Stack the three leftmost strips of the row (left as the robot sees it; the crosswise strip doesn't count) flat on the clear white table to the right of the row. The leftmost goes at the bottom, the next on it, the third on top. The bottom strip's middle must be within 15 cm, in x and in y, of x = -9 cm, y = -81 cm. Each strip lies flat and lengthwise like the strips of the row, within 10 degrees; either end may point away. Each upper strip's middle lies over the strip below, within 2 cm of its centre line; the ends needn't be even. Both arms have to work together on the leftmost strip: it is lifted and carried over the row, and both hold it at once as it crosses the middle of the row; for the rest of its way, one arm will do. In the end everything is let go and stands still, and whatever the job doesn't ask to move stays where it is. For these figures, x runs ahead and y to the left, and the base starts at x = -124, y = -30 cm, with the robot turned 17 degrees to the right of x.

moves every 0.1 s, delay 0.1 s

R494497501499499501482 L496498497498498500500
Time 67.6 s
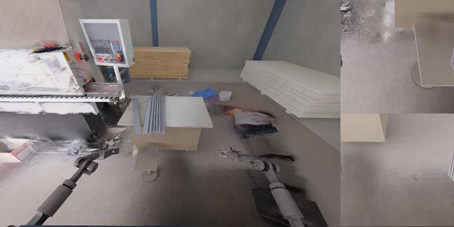C536 R611691390498569573600503500083e614635256 L395689392501568574600501498083e391635258 E500536

R487491504499498502483 L491501491494495499500
R479486507498497505489 L486497489491492498500
R473482509497497506505 L482494487489489498500e484496515
R469479511497496507500 L480493487489488498500e480494518
R465478511497495508500e508496525 L479493486488489498500
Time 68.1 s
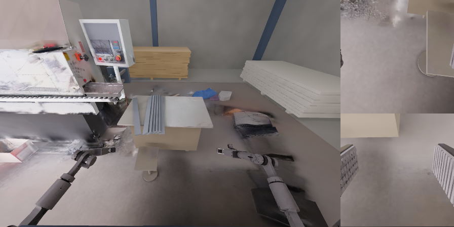C536 R601687391489573568599512503062e614635261 L388686387493577563599499513082e389634263 E500536

R470479511497496507500e508495524 L481493487489490498500
R474481510497496505500 L482492489490490498500
R480485508499497504500 L486495490492492499500
R486489506500498503500 L491497494495495499500e489495511
R493495503 L496501495497497499500e489496505
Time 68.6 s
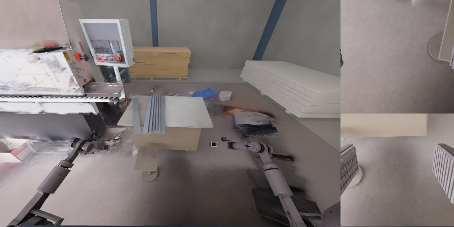C536 R587678395476574563597525508063e616633272 L379682382486587546595499530082e385632273 E500536

R498497502 L497502497
R499498501 L499504497
R498497502 L500504496
R498497502 L500504496
R498498501 L499503498
R499499501
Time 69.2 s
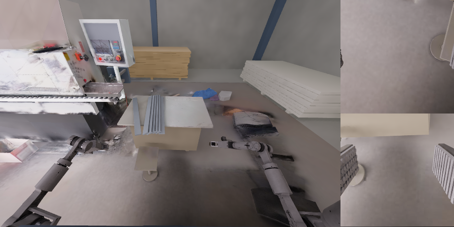C536 R587678395476574563596525508063e616633272 L378681382485588546595500531082e383631274 E500537

hold
hold
E500566
E500566
E500522
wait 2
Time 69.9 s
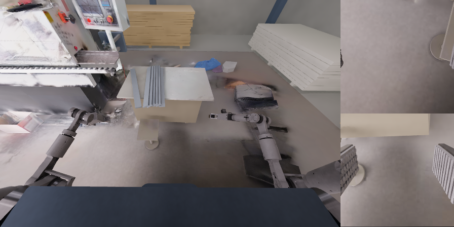C549 R587675393476574563597525508063e616630271 L378679380485588546595500530082e383628274 E500549

B505499500
B510499499
B515498499
B517498500
B518498500
B517498499
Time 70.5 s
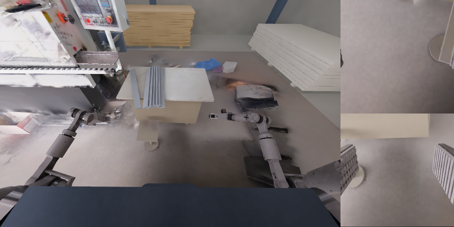C549 R587675393476574563597525508063e616630270 L378679380485588546595500530082e383628273 E500549

B517497499
B517497500
B518497500
B518497500
B518498499
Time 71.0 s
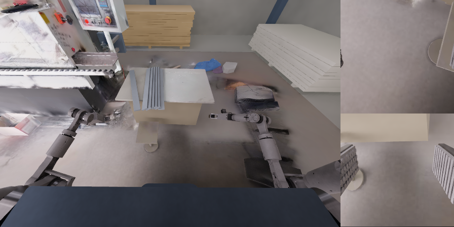C549 R587675393476574563597525508063e616630270 L378679380485588546595500530082e383628273 E500549

B518498499
B517498500
B517497500
B517497499
B518497499
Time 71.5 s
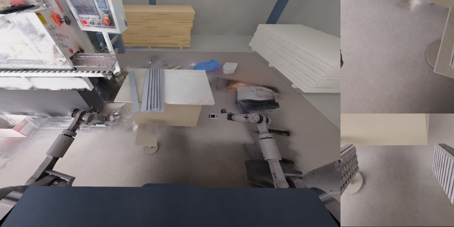C549 R587675393476574563597525508063e616630271 L378679380485588546595500530082e383628273 E500549

B518498500
B518498500
B518498499
B517497499
B517497499
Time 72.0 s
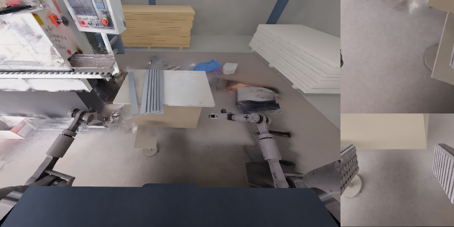C549 R587675393476574563597525508063e616630271 L378679380485588546595500530082e383628273 E500549

B517497500
B518497500
B518498499
B518498499
B518498500
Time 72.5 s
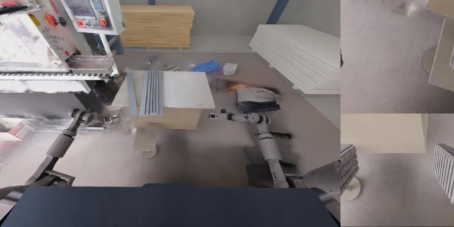C549 R587675393476574563597525508063e616630270 L378679380485588546595500530082e383628273 E500549

B517497499
B517497499
B517497500
B518497500
B518498499
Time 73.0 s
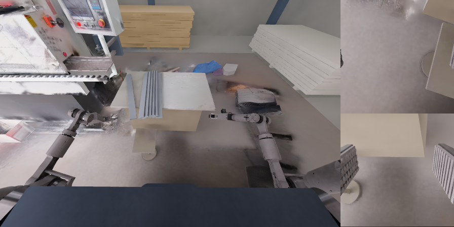C549 R587675393476574563597525508063e616630271 L378679380485588546595500530082e383628273 E500549

B518498499
B518498499
B517497500
B517497500
B517497499
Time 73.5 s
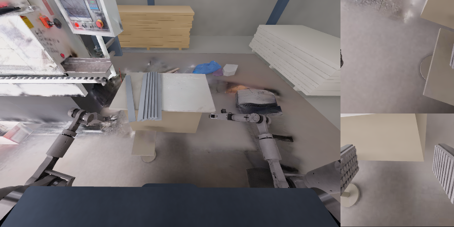C549 R587675393476574563597525508063e616630271 L378679380485588546595500530082e383628273 E500549

B517498499
B518498499
B518498500
B518497500
B518497499
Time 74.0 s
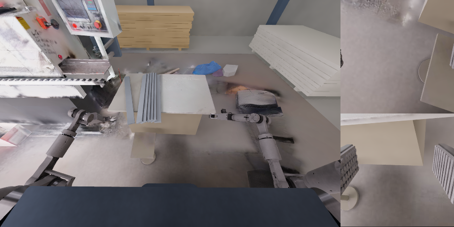C549 R587675393476574563597525508063e616630270 L378679380485588546595500530082e383628273 E500549

B517497499
B517497500
B517498500
B517498499
B518498499
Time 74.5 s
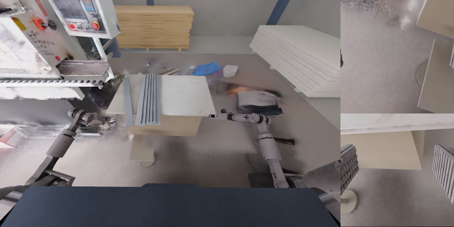C549 R587675393476574563597525508063e616630271 L378679380485588546595500530082e383628273 E500549

B518497500
B518497500
B518497499
B517497499
B517498499
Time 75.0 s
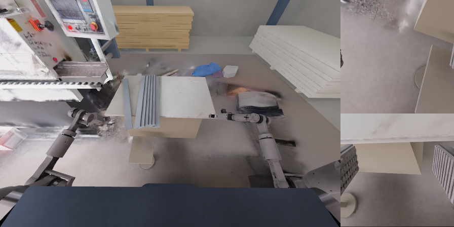C549 R587675393476574563597525508063e616630271 L378679380485588546595500530082e383628273 E500549

B517498499
B518498500
B518497500
B518497499
B518497499
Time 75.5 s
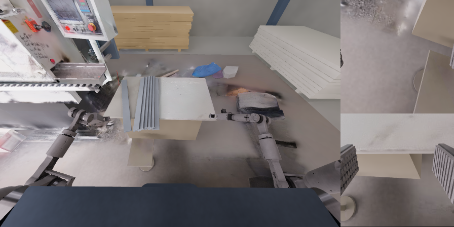C549 R587675393476574563597525508063e616630270 L378679380485588546595500530082e383628273 E500549

B517498500
B517498500
B517498499
B518497499
B518497499
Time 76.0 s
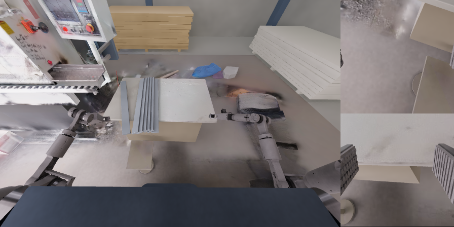C549 R587675393476574563597525508063e616630271 L378679380485588546595500530082e383628273 E500549

B518497500
B518497500
B517498499
B517498499
B517498500
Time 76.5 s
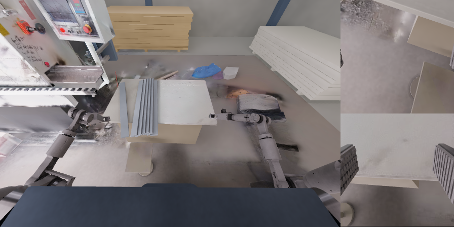C549 R587675393476574563597525508063e616630271 L378679380485588546595500530082e383628273 E500549

B518497500
B518497499
B518497499
B518497499
B517498500
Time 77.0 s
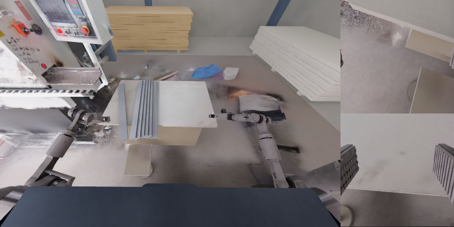C549 R587675393476574563597525508063e616630271 L378679380485588546595500530082e383628273 E500549

B517498500
B517498499
B518497499
B518497499
B518497500
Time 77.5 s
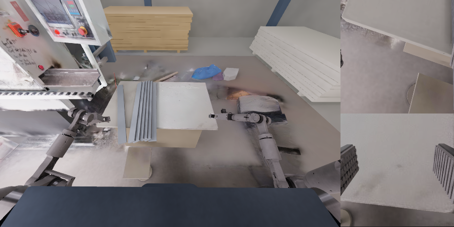C549 R587675393476574563597525508063e616630270 L378679380485588546595500530082e383628273 E500549

B518497500
B517498499
B517498499
B517498499
B517497500
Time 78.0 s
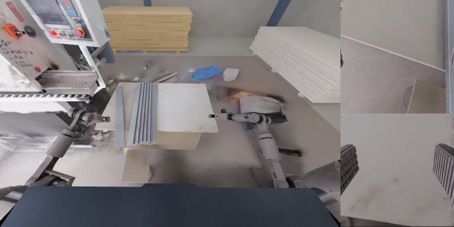C549 R587675393476574563597525508063e616630271 L378679380485588546595500530082e383628273 E500549

B518497500
B518497500
B518498499
B518498499
B518498499
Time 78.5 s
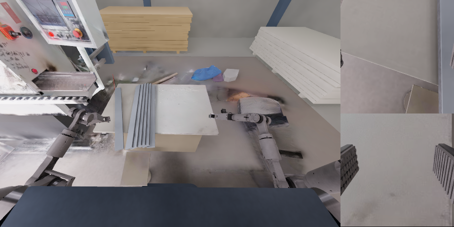C549 R587675393476574563597525508063e616630271 L378679380485588546595500530082e383628273 E500549

B517497500
B517497500
B517497499
B518497499
B518498499
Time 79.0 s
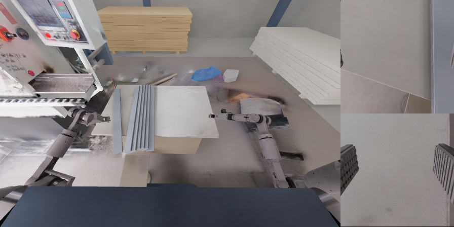C549 R587675393476574563597525508063e616630271 L378679380485588546595500530082e383628273 E500549

B518498500
B518498500
B517497499
B517497499
B517497499
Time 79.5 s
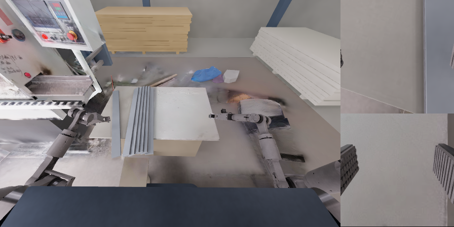C549 R587675393476574563597525508063e616630271 L378679380485588546595500530082e383628273 E500549

B518498500
B518498500
B518498499
B518497499
B517497499
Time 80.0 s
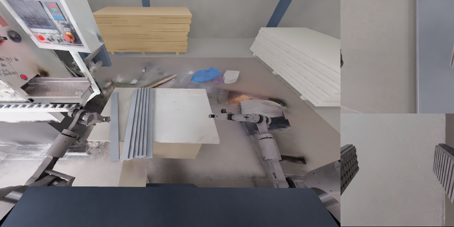C549 R587675393476574563597525508063e616630271 L378679380485588546595500530082e383628273 E500549

B517497500
B517497500
B517498499
B518498499
B518498500
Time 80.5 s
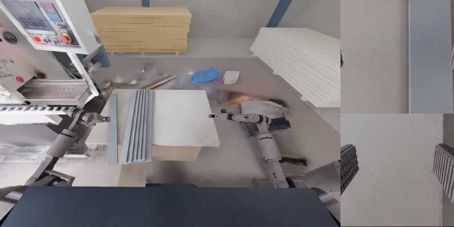C549 R587675393476574563597525508063e616630271 L378679380485588546595500530082e383628273 E500549

B518497499
B518497499
B517497500
B517498500
B517498499
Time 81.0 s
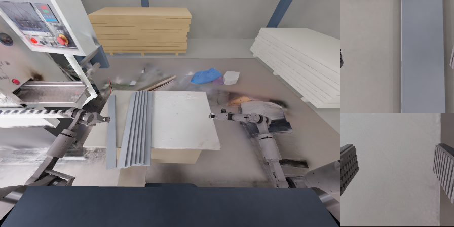C549 R587675393476574563597525508063e616630271 L378679380485588546595500530082e383628273 E500549

B518498499
B518497500
B518497500
B518497499
B517497499
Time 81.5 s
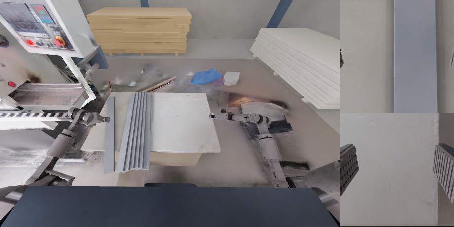C549 R587675393476574563597525508063e616630270 L378679380485588546595500530082e383628273 E500549

B517498499
B517498500
B518498500
B518497499
B518497499
